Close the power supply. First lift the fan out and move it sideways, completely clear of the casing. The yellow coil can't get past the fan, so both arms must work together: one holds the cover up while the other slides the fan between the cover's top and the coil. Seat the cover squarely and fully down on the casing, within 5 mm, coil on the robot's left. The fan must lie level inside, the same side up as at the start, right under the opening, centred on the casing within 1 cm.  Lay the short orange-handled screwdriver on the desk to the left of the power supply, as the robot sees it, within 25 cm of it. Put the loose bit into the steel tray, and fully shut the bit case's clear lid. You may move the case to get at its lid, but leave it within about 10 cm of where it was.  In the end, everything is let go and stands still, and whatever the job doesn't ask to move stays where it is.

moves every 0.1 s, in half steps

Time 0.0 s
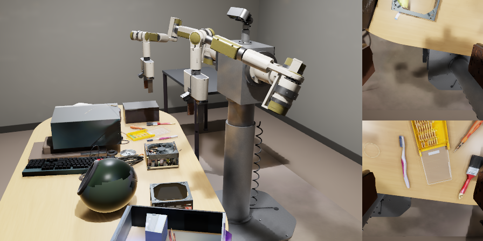C520 R457647789502600502468499595084 L517624602500600503463498593084

R506510477505498503460 L488520489503502495460
R513518451506494507460 L477542479505506488460
R524532416510490512460 L462570463505508482468
R531542397511490516471 L451590452507508479481
R536548386507488517488 L448600450507508479493
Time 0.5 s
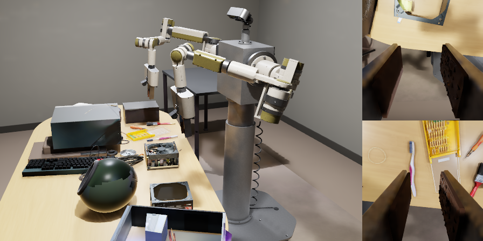C520 R461655772492599510464488592023 L507640591513599507469497595033

R536548386503490518500 L448600450507508481500
R534546388499492519500 L446596449504508486500
R536548386495494518500 L446598451503508489500
R536548386490496517500 L446596451502508491500
R538548385488498516500 L444598452500510494500
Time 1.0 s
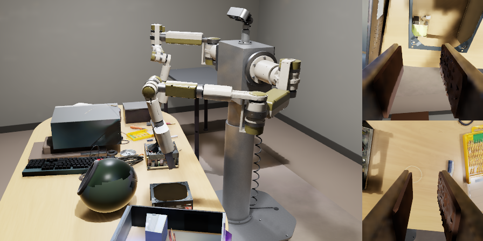C520 R469669742474597506463485592021 L493666576524597508477498597032

R538546385484504515500 L453606459498512494500
R538546385481506512500 L461612467498512492500
R535560398481512507500 L479590483498510492500
R532576410482520503500 L492568500500508492500
R522572446487520499500 L498534507501506496500
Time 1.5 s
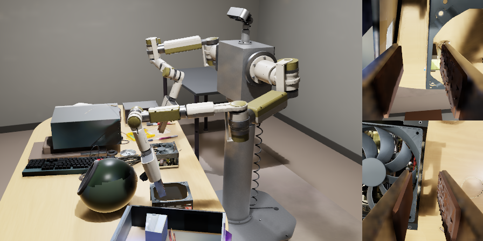C520 R477685716466594494476497597021 L486689569530595504487501599032

R514564475493520498500 L500510506
R506534492498510499500 L499500504
R503506497 L501500504
L501500504
R498496499 L499498504
R499496498 L499498502
R499496498
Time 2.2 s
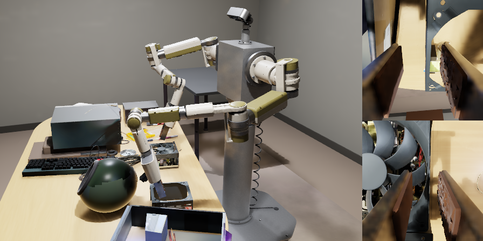C520 R478692714466594495483499598020 L486689570530595503487501599032

hold
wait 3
R501524502500502500500 L512520507
R501548504 L523540516502502499500
R505546503 L527544513
R504534501499502498500 L522540510
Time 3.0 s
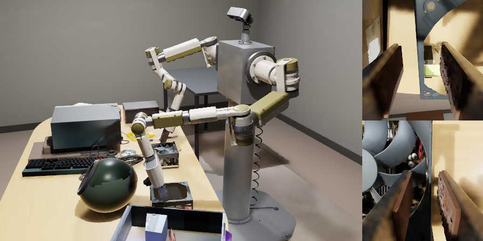C520 R479699714466594495483499599020 L490696573530595504488500599032

R496518501 L516534506
R488506501 L513528501
R485500500 L506514500
R485500498 L502504499
R489500499500500500479 L500500500500500500469
